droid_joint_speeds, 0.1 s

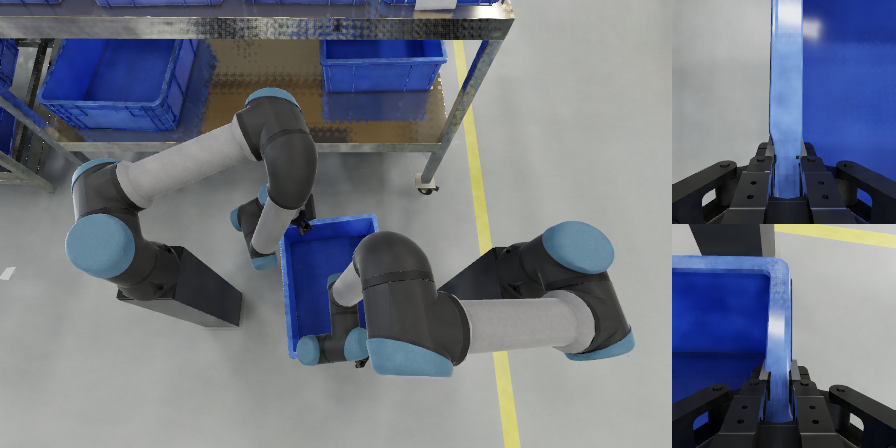R joints -85 -21 100 -129 -92 177, -158 -104 -499, 9 -64 -77, -99 -15 0, 10. L joints -249 -9 122 -222 -94 12, 268 107 -506, 6 -33 -94, -99 -15 -1, 10. Camera -225 9 685, 38 0 -92, 0 -100 0

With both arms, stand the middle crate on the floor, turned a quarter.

[0.07, 0.48, -0.57, 0.06, 0.21, 0.24, 1.00, -0.13, 0.43, -0.51, 0.10, -0.03, 0.10, 0.99]
